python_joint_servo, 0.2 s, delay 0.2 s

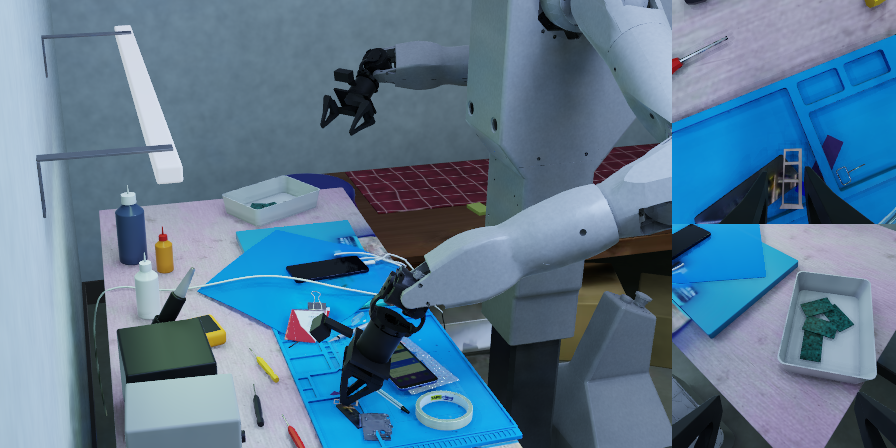R joints 44 -28 -38 119 -15 -19 60, 331 -435 178, 63 54 -56, 65 -76 0, 82. L joints 10 63 -32 -85 50 40 14, 547 492 28, 42 -16 -89, -34 -94 1, 23. Camera 885 1792 888, -22 -89 -39, -97 24 0
right.servo_j([0.773, -0.481, -0.670, 2.071, -0.254, -0.335, 1.041])
right.gripper.move(0.082)
left.servo_j([0.170, 1.103, -0.564, -1.479, 0.877, 0.706, 0.242])
left.gripper.move(0.023)

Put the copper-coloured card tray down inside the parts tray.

left.servo_j([0.208, 1.105, -0.629, -1.454, 0.893, 0.675, 0.236])
left.gripper.move(0.024)
